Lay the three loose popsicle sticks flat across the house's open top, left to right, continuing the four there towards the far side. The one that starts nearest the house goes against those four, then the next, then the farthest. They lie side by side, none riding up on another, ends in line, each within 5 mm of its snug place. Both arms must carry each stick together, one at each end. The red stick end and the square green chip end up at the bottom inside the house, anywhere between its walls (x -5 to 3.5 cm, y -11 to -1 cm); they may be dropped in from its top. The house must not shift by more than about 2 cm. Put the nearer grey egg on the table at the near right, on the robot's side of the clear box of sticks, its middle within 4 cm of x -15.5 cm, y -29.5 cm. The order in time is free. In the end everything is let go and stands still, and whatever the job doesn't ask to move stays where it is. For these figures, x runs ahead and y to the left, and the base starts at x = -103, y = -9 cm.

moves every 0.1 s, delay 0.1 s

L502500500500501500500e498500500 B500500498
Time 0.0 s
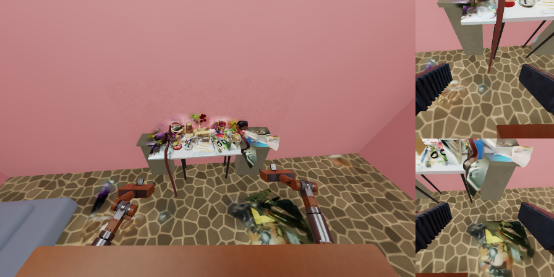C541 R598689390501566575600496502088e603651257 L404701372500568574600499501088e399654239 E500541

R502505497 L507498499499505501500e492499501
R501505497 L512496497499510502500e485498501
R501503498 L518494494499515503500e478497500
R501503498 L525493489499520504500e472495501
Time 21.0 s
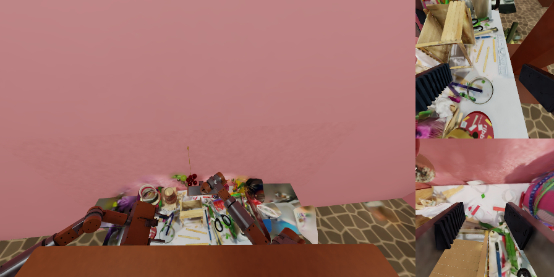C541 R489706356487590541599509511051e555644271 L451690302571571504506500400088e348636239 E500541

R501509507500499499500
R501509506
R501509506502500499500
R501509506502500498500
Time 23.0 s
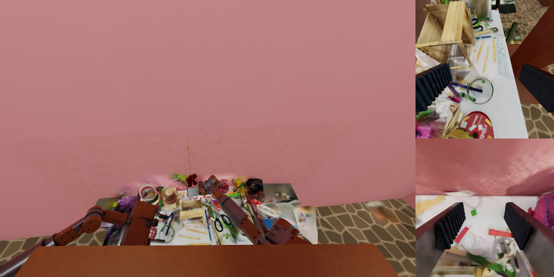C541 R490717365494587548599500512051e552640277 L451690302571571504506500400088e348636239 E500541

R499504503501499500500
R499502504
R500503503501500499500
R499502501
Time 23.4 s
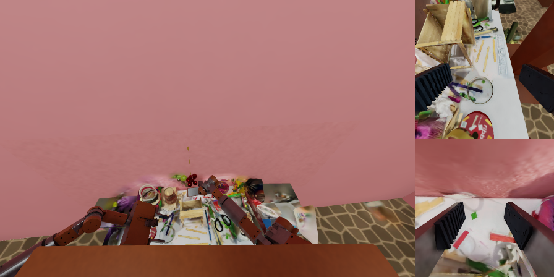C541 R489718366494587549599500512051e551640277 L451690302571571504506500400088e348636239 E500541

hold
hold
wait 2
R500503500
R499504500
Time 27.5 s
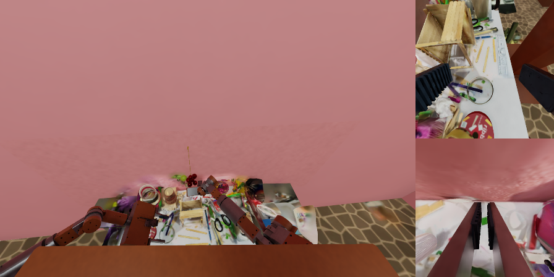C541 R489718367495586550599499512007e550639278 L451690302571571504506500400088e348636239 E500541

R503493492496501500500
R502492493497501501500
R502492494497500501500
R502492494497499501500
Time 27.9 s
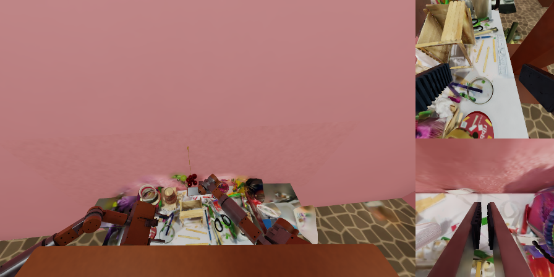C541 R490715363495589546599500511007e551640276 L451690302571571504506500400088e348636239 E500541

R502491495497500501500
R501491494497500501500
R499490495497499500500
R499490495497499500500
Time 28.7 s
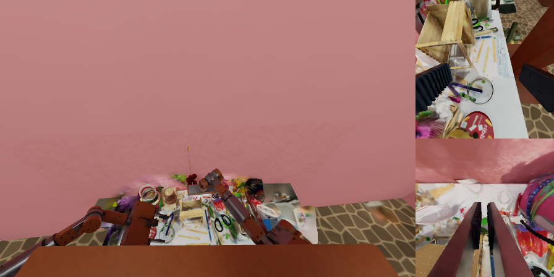C541 R491708357493593536599502512007e553641276 L451690302571571504506500400088e348636239 E500541

R498489496498499500500
R498490496497499500500
R498490496497499501500
R498489496497500501500
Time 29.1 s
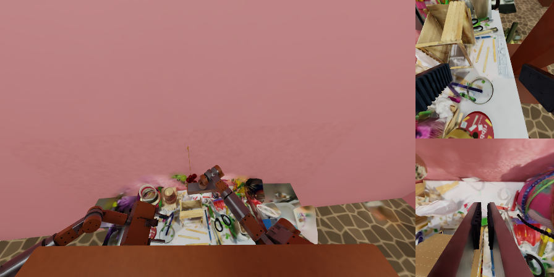C541 R491704355493595532599503514007e552640277 L451690302571571504506500400088e348636239 E500541

R498490496497499500500
R497490496497499500500
R497490496497500501500
R497490496498500501500
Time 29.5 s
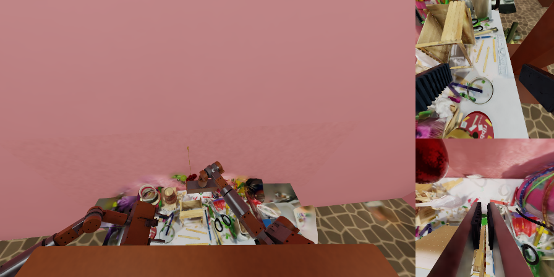C541 R490699353492596527599504514007e551638279 L451690302571571504506500400088e348636239 E500541

R497491495498499500500
R496491494497499500500
R496491494497500500500
R495492494497500500500
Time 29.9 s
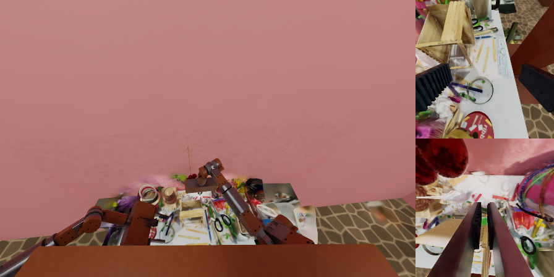C541 R489696351492597523599505515007e549637280 L451690302571571504506500400088e348636239 E500541

R495493493497500500500e499496506
R495493492498500499500e499496506
R496494493498500499506
R495495492497501500500
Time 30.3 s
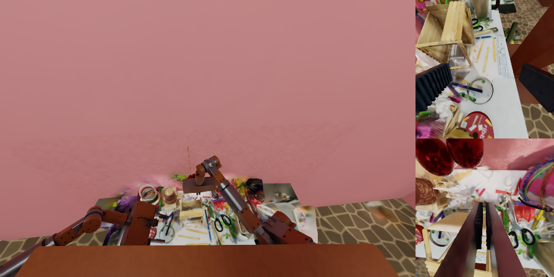C541 R486692347492598519599505515003e548636281 L451690302571571504506500400088e348636239 E500541

R495496491497501499506
R500500500500500500500
R500500500500500500506
R500500497
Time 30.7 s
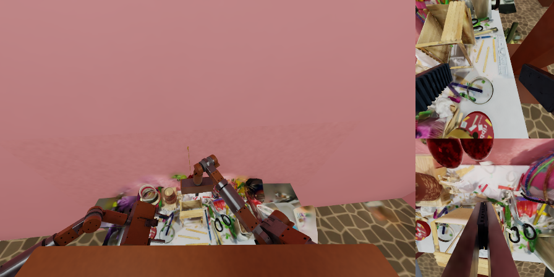C541 R485691345493598516599505514000e547634282 L451690302571571504506500400088e348636239 E500541

hold
hold
hold
R500499502500500500536
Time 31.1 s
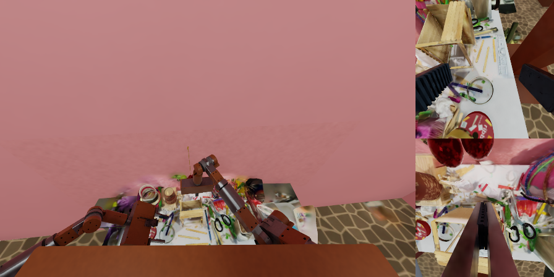C541 R485691345493598516599505514000e546634282 L451690302571571504506500400088e348636239 E500541

R500499503500500500536
R500499504500500500527
R500498504500500500514
R500499503
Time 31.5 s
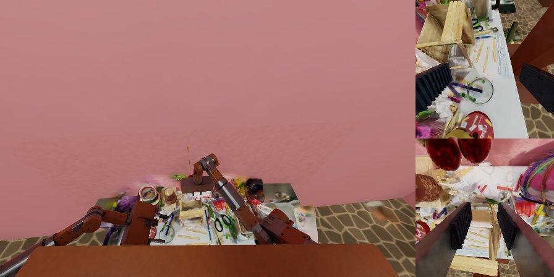C541 R485691346494599516599504513034e546634283 L451690302571571504506500400088e348636239 E500541

hold
hold
hold
hold
R502504501500501500495 L504499503500500500468
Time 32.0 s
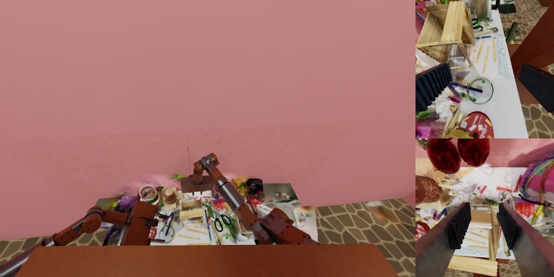C541 R485690346494599516599504513035e546633283 L451690302571571504506500400088e348637239 E500541

R503508503499502500495 L508498506500500500468
R503510503499502499492 L509497507500500499477
R504510503499502499492 L509497507500500499490
R504509503499502500492 L509498506500499499495
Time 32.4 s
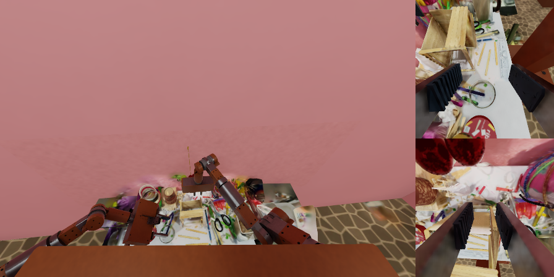C541 R486694347494599515599504511027e546633284 L454689304571570504506500400060e350638241 E500541

R503509503500502500492 L509498506
R504510503500502500494 L509498506
R504510502499502500500 L509497507500500499500
R503510503 L509497507
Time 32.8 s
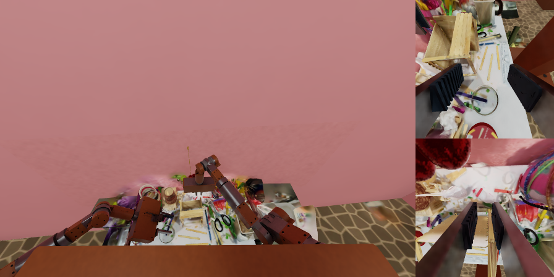C541 R488697349495599514600504508018e547633284 L458688307572569505507500400058e353640244 E500541

R503509503499502500500 L509498506501499499500
R503509502e505499506 L509498506
R503510502e506500505 L509498506500500499500
R503510502499500500500 L509497506
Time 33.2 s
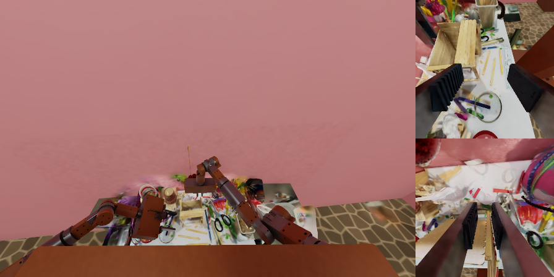C541 R489701350495599513600505506017e548633285 L462687309573568506507501400057e357642246 E500541

R502510501 L509497506500499499500
R502510501498500501500 L509498507
R502510500 L509498506500500499500
R502510500498499500500 L509497506
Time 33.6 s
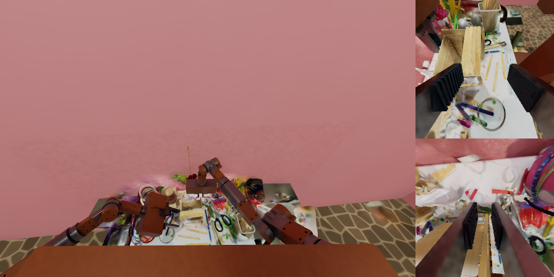C541 R490706351494599511600505506017e549632287 L465686312574567506508500400057e360643248 E500541

R501510500498498500500 L508498507500500499500
R500510501498498500500 L509498507
R500510499497498500500 L509498506500499499500
R500505499 L505498504
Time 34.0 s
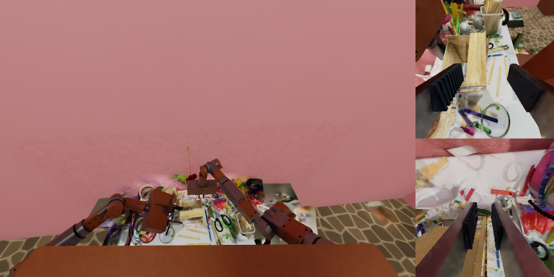C541 R490710351494600508600506508017e549631288 L469685315574566506508500400057e363645251 E500541

R500505499498498500500 L504499503
R500507499498498500500 L506499504500500499500
R500506499498498500500 L506498504
R499506499498498500500 L505499503
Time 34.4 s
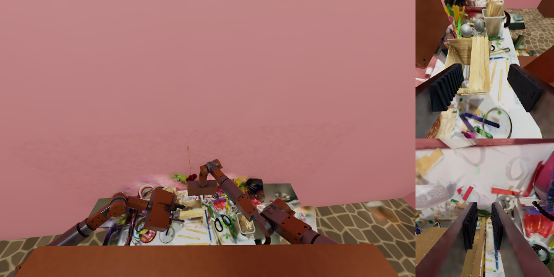C541 R490713350494600505599506510017e548629290 L471685316575566507509500400057e365645252 E500541

R500506499498498499500 L505499503
R500506498 L505499503500499499500
R499504499498499500500 L504499503
R499504499 L503500502
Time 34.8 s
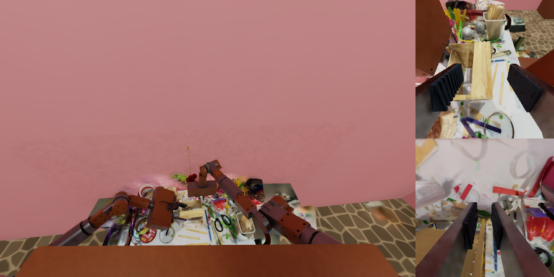C541 R490716350494600502599505513017e547627292 L473684317576565507509500400057e366646254 E500541

R500504499498499500500 L502500502
R500504499 L502500502
R499503499499499500500 L502501501
R499503498498498500500 L502501501
